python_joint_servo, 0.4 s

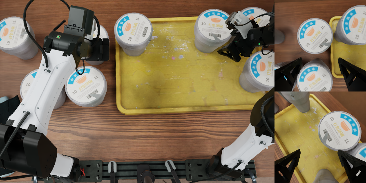R joints -18 113 101 -68 -33 -68, 419 -294 179, 31 48 -82, 80 -60 -5, 94. L joints -15 95 83 -53 -6 -11, 388 174 197, 44 0 -90, -2 -100 -1, 93. Camera 19 16 897, 30 1 -95, -1 -100 -1
right.servo_j([-0.316, 1.968, 1.764, -1.193, -0.578, -1.187])
right.gripper.move(0.094)
left.servo_j([-0.255, 1.651, 1.441, -0.924, -0.101, -0.185])
left.gripper.move(0.093)

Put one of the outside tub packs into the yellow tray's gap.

left.servo_j([-0.198, 1.685, 1.432, -0.934, -0.062, -0.133])
